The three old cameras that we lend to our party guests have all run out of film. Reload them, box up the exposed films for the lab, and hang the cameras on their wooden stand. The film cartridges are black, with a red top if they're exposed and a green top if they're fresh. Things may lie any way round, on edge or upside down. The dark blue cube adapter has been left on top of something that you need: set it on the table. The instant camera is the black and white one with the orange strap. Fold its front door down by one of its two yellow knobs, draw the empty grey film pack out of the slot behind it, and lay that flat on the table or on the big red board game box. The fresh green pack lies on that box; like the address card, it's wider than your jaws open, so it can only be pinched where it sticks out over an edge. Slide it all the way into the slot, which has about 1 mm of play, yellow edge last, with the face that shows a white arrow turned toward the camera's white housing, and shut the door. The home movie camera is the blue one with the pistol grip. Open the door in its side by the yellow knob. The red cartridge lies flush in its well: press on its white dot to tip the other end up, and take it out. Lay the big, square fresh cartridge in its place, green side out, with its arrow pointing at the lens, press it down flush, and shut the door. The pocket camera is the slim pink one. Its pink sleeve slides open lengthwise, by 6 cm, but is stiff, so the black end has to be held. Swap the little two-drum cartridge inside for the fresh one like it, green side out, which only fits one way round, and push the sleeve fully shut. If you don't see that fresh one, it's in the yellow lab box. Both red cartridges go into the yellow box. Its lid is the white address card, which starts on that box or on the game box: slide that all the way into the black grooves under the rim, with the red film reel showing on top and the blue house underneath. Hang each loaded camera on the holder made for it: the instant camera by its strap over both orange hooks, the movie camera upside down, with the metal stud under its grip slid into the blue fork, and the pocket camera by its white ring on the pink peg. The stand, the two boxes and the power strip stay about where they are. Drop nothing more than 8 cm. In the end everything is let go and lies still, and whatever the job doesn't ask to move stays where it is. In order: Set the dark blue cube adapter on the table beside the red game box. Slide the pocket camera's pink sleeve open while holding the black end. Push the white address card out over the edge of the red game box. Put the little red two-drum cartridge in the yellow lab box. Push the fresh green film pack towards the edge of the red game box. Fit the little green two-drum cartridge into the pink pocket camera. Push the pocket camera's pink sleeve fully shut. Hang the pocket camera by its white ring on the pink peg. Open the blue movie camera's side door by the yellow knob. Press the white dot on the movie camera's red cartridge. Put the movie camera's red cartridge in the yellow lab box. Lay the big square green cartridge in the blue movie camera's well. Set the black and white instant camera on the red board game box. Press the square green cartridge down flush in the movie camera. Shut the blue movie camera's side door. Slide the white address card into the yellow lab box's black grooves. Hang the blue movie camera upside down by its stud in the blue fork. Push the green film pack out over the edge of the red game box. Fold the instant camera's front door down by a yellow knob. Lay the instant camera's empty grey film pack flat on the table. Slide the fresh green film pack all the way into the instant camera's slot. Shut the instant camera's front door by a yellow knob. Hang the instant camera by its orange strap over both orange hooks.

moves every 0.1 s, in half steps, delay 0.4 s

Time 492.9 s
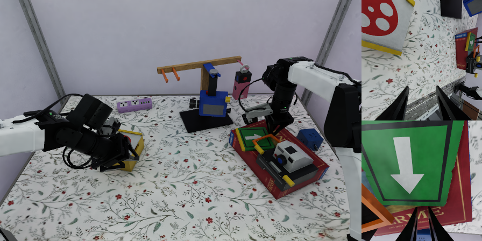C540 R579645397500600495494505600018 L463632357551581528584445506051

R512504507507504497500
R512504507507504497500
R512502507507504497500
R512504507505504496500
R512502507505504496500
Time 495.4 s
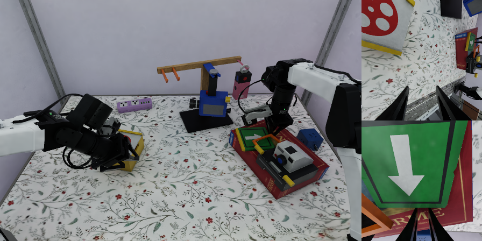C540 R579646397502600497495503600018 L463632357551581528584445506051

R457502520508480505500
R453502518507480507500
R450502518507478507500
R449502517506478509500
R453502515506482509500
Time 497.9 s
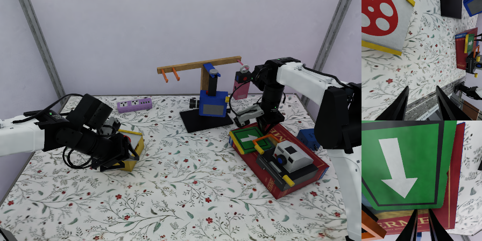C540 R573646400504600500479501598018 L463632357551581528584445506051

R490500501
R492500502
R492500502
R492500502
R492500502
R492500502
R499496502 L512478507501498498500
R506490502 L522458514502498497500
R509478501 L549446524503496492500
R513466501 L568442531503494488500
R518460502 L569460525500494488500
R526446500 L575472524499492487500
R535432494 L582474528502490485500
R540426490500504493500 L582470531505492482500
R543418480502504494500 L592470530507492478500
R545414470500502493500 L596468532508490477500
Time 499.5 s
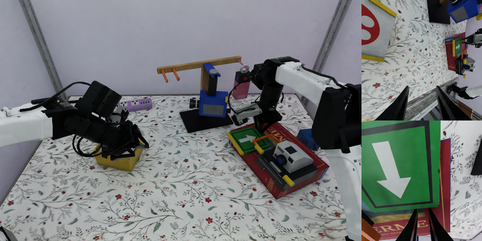C540 R570646403498600500477499597018 L472624362555578529581441507051

R547418463500502493500 L592468530507490478500
R554402452503502495540 L599470527506492475500
R560394436504500498540 L600470525505490473500
R564386429503500499540 L595472522506492475500
R568382422505500503537 L600474518504492474500
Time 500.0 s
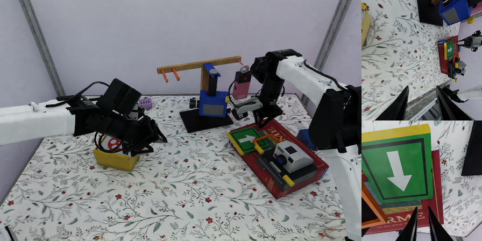C540 R569640402496600500475499597018 L485623365559574531576436509051

R569390418504498505531 L604472516505492473500
R565412413501498503514 L597472514505492473500
R560418413502496504500 L601476509504492472500
R555424409501496506500 L603478506502492471500
R555430414501496506500 L597476507504492472500
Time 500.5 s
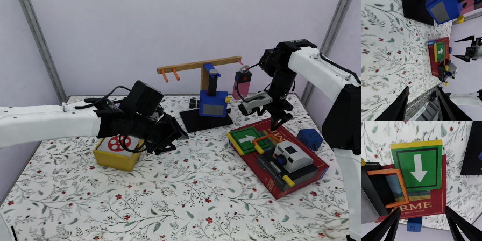C540 R571630395492600499472498596086 L501623368565568533569428511051

R553434413505496508500 L602478503502494471500
R550440406505494508500 L603480502502494471500
R546448409503494507500 L597478500501494472500
R539460413500494507500 L599484497499494471500
R534474417498494506500 L596486494499494471500
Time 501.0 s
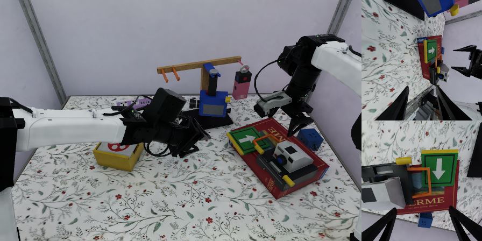C540 R576621381483599497467498594093 L519624368572560534559421514051

R531490418492494505500 L591484494501496472500
R531486437 L569482496502496478500
R530478460 L559480500503496481500
R530474474505504496500 L552478504502496482500
R533472478506506494500 L553478505504496483500
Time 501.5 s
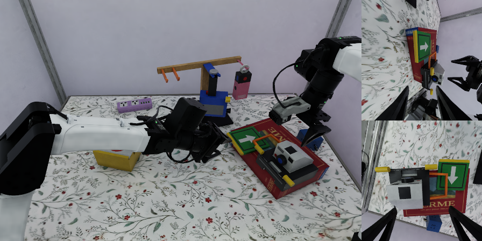C540 R578620366476597490461499592093 L535627366578552534550415517051

R534472476504506493500 L548486502502498485500
R534472476504506493500 L542490498503498488500
R531474477503506492500 L538488496502500489500
R523482479500502493500 L537484497502498489500
R515494484495500492500 L537482497503498488500
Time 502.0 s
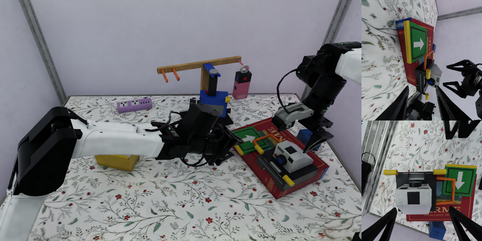C540 R578620364474596489459499591093 L541628367580549535545413519051

R511504490494500494500 L535484496503500488500
R507506497 L531486496504500490500
R504506500 L525486497504500490500
R501506503 L523480498504500490500
R501504503 L519478496504500490500
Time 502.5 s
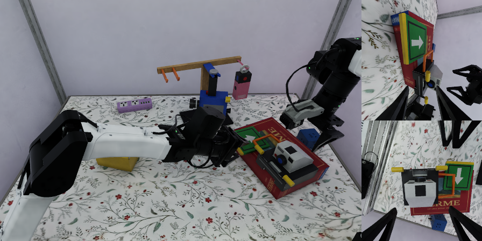C540 R581616361475596492461497592093 L545630367581547535543412519051

R499504502 L519478496503500492500
R498504503 L519478496503500492500
R498504503 L517482496503500492500
R498504503 L512490496
R499504502 L503498499
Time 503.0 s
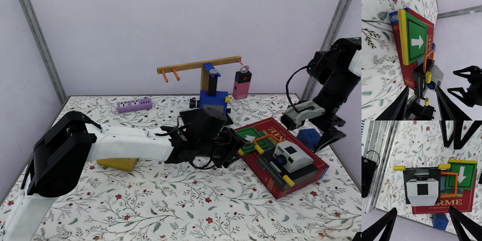C540 R582616361476597491461499592093 L547630367581547535543412519051

hold
L498502503
L499504502
L499502502
hold
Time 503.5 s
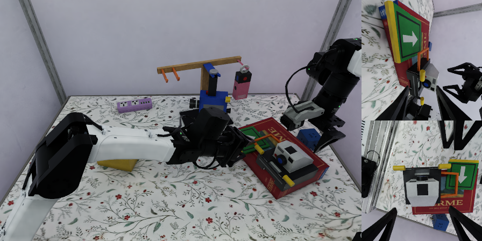C540 R582617361477597491461499592093 L549628366583543535539410518051

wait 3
R494516501
R488532500
R485546498
R481546500
R479538503509502501500
R477528507512500500500
R476518508512500500500
R482506510512500500500
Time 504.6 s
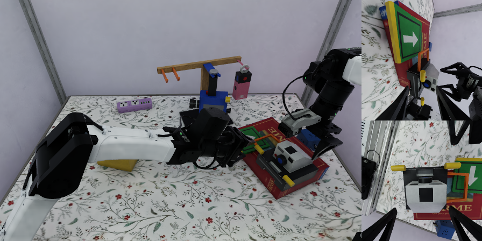C540 R582625359477596486461504592093 L549628366583543535539410518051

R484504506509502501500
R487502506509502501500
R486504500507500500500
R486504500507500500500
R483504501507500500500
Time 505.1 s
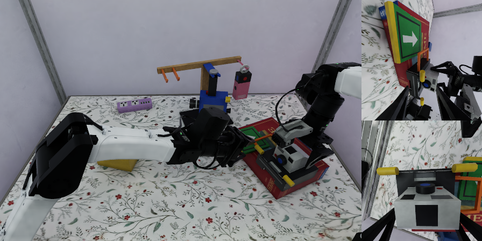C540 R580631359477597487461503592093 L549628366583543535539410518051

R485502502507500500500
R486496503507500500500
R489492502507500500500
R490492501
R490492501
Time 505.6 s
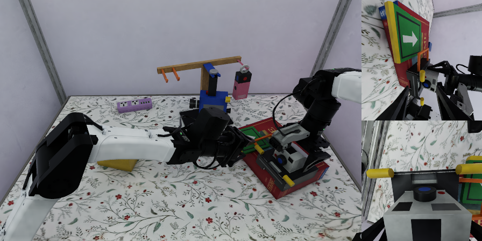C540 R579635359477597487462503592093 L549628366583543535539410518051

R490492501
R490492501
R493492500
R497492501
R500494500
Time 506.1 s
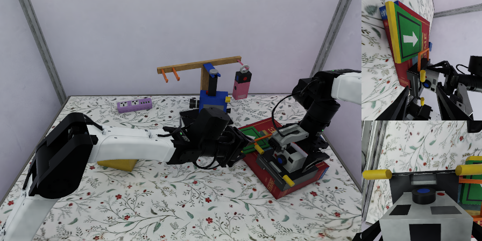C540 R579635359477597489462502592093 L549628366583543535539410518051

hold
hold
hold
R500500500500498500463
R500500500500498500463
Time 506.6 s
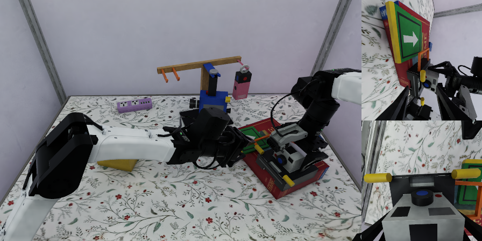C540 R578634359477597491462500592093 L549628366583543535539410518051

R502500501500498500476
R501500498500500500486
R501500498500498500486
R501500498500500500486
hold
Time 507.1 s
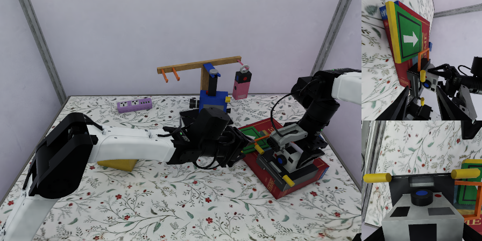C540 R578634359477597491462500593070 L549628366583543535539410518051

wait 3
R500504500 L507504504
R500510500 L514508509
R500514500 L520512513
R500518500 L521518511
R500518500 L521522511
R502518501 L521520511498500499500
R502518501 L519518512
R502518501 L516514508
R502518501 L515510507
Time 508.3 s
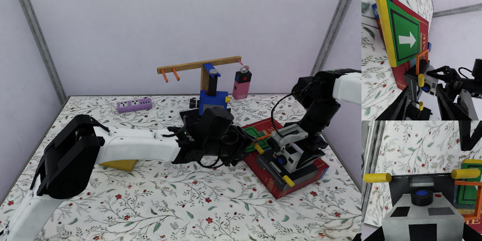C540 R578634359477597492462499592070 L553629368583542535538409518051

R502518501 L515506507
R500518500 L515506507
R500518500 L515510507
R502518501 L510512506
R502518501 L503512502
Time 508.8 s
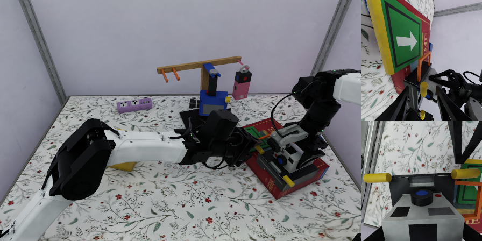C540 R578634359477597492462498592070 L557631370584542536538409518051

R502518501 L500510500
R502518501 L498506499
R502518501 L500504500
R500518500 L500504500
R500518500 L500504500
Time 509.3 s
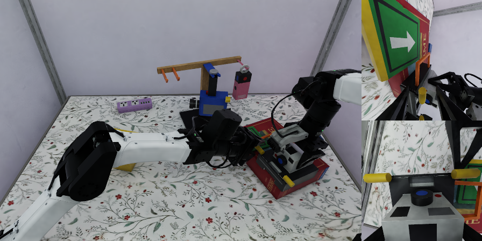C540 R578634359477597492462498592070 L559632371584542536538409518051

R502518501
R502518501
R502518501
R502518501
R502518501
R502518501
R502518501
R500518500
R502518501 L499500502500500500495
R502518501 L499500502500500500495
R502518501 L499500502500500500492
R502518501 L500500500500500500492
R500518500 L500500500500500500492
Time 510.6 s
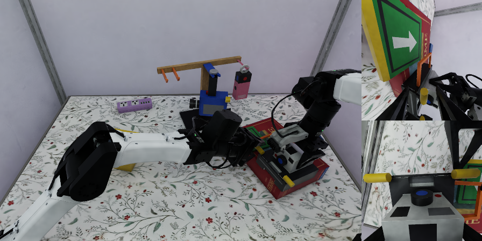C540 R578634359477597493462498592070 L559633371583542536538409518051

R502518501 L499500502500500500492
R502518501 L500500500500500500492
R502518501 L499500502500500500492
R500518500 L500500500500500500492
R502518501 L500500500500500500492
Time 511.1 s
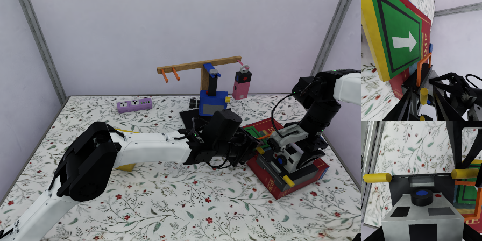C540 R578634359477597493462498592070 L559633371583542536538409518038

R502518501 L500500500500500500492
R502518501 L500500500500500500492
R500518500 L500500500500500500492
R500518500 L499500502500500500492
R502518501 L498502499500500500493
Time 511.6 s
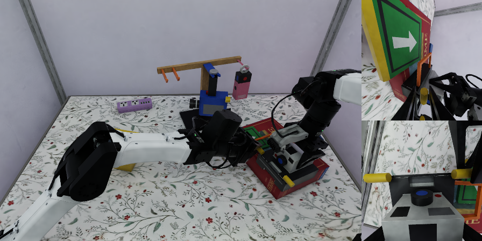C540 R578634359477597493462498592070 L559633371583542535538409518023

R502518501 L498504499500500500494
R500518500 L498504499500500500495
R500518500 L498504499500500500495
R502518501 L497504501500500500506
R502518501 L498504499
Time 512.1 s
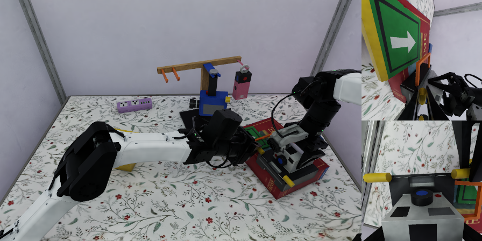C540 R578634359477597493462498592070 L559632371584542536538409518014

R502518501 L498504499
R500518500 L498504499
R500518500 L497504501
R502518501 L498504499
R502518501 L497504501
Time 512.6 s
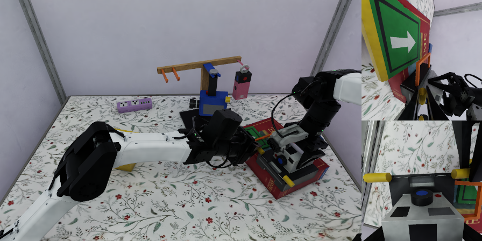C540 R578634359477597493462498592070 L559632371584542536538409518014

R500518500 L497504498
R500518500 L497504498
R500518500 L497504498
R502518501 L497504498
R502518501 L497504498
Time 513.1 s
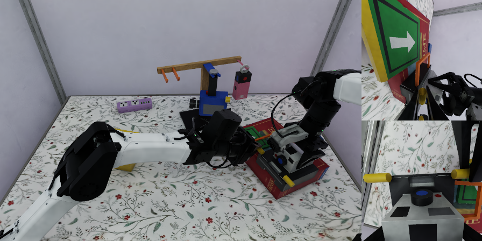C540 R578634359477597493462498593070 L559632371584541536537409518014

R500518500 L497504498
R500518500 L487504494
R499518502 L477504492501502503500
R499518502 L469506490
R500518500 L467510489
R502518501 L469512490
R500518500 L470514491
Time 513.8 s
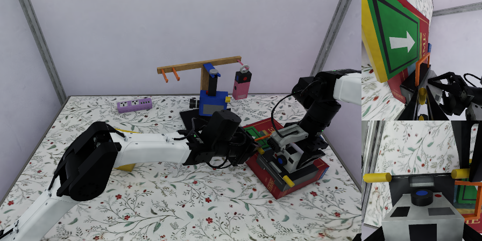C540 R578634359477597493462498593070 L558632371584540536536408517014

R500518500 L472516492501500503514
R500518500 L475518494
R500518500 L480516494
R500518500 L485494498506502494492
R499518502 L494472501510502488495
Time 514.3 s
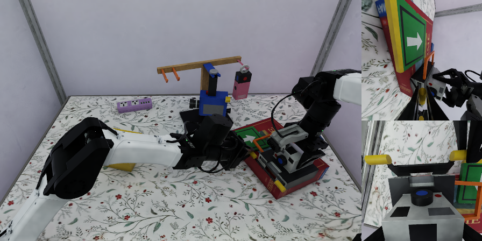C540 R578634359477597493462498593070 L552635369584542535538409518015

R500518500 L500460504511502483492
R500518500 L504454505512502481500
R500518500 L506456506512502481500
R500518500 L506464506512502484500
R502518501 L508472505511502486500
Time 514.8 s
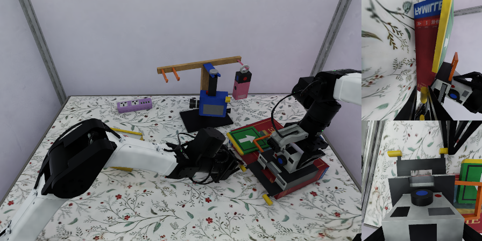C540 R578634359477597493462498593070 L546649366580550534545413522020

R501518503 L512474507510502488500
R500518500 L515472510510502488500
R499518502 L517476511510502488500
R501518503 L519484512510502488500
R502518501 L519490512509502489500
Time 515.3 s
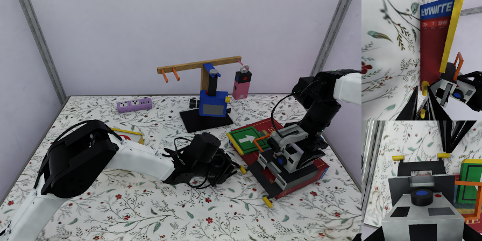C540 R578634359477597493462498593070 L544651365581548534543412521017

R500518500 L520500510509502489500
R500518500 L518502509508502491500
R499518502 L518496509508502491500
R499518502 L515492510507502493500
R500518500 L516490508507502493500
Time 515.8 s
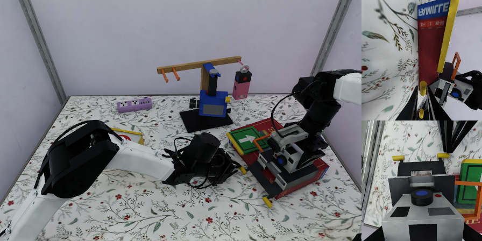C540 R578634359477597493462498593070 L545650366582546535541411520017

R500518500 L515490510507502493500
R502518501 L516490508507502493500
R500518500 L514490509507502493500
R499518502 L512486507506502494500
R500518500 L510480506504502493500
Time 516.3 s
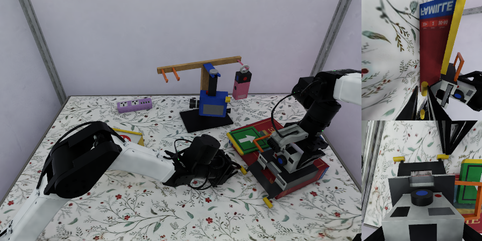C540 R578634359477597493462498593070 L545652366582545535541411520017

R501518503 L508478505503500495500
R499518502 L508480503
R499518502 L504488500
R499518502 L503494499
R499518502 L501496498
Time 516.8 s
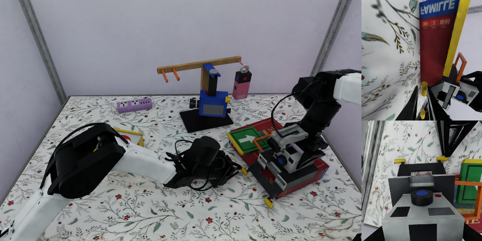C540 R578634359477597493462498593070 L546653367583544535540410518017

R502518501 L501496498
R500518500 L501496498
R499518502 L501496498
R499518502 L501496498
R502518501 L501496498
R502518501 L501496498
R499518502 L501496498
R499518502 L501496498
R502518501 L501496498
R500518500 L501496498500502500514
R500518500 L501496498500500500514
R499518502 L501496498500500500510
R499518502 L500496500
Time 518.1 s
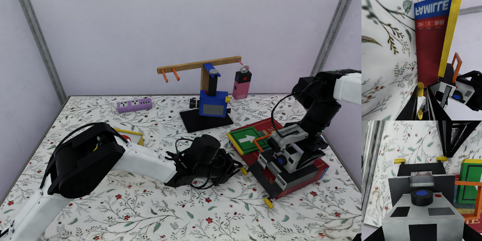C540 R578634359477597493462498593070 L547651367583542535538409518017

R501518503
R502518501
R500518500 L487490494
R500518500 L473482487
R499518502 L468472475503500492500
R499518502 L466462464506500487500
R501518503 L490448456512500474500
R500518500 L512444451515500465500
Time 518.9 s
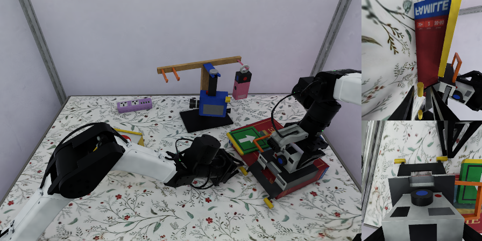C540 R578634359477597493462498593070 L547651367583542535538409518031

R499518502 L529446443517500459500
R499518502 L533448440517498454500
R499518502 L529456447517496454500
R500518500 L524474454515494457500
R500518500 L508508472507494474500
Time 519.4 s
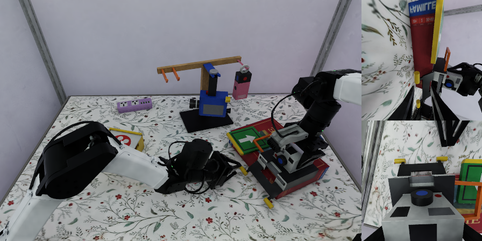C540 R578634359477597493462498593070 L544646361587533536530405513031

R500518500 L511526483504494483500
R500518500 L517524492501494487500
R500518500 L522524500502494489500
R499518502 L528524501500496493500
R499518502 L519524500
